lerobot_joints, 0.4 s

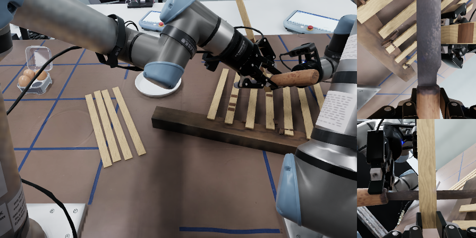R joints 64 -51 95 -40 -54 -145, 424 -262 150, -46 89 6, 68 40 -61, 23. L joints -123 -109 -111 -13 47 -94, 360 -238 222, -1 -80 -59, 73 -41 54, 30. Camera -149 -14 601, 70 3 -71, 2 -100 -3
{"right_j1.pos": 63.7, "right_j2.pos": -51.5, "right_j3.pos": 94.5, "right_j4.pos": -39.8, "right_j5.pos": -54.2, "right_j6.pos": -144.8, "right_grip.pos": 26, "left_j1.pos": -123.4, "left_j2.pos": -109.4, "left_j3.pos": -111.3, "left_j4.pos": -13.3, "left_j5.pos": 47.2, "left_j6.pos": -94.2, "left_grip.pos": 34}

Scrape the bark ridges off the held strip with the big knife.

{"right_j1.pos": 63.7, "right_j2.pos": -51.5, "right_j3.pos": 94.5, "right_j4.pos": -39.8, "right_j5.pos": -54.2, "right_j6.pos": -144.8, "right_grip.pos": 0, "left_j1.pos": -123.6, "left_j2.pos": -109.7, "left_j3.pos": -110.8, "left_j4.pos": -12.7, "left_j5.pos": 47.3, "left_j6.pos": -94.9, "left_grip.pos": 0}
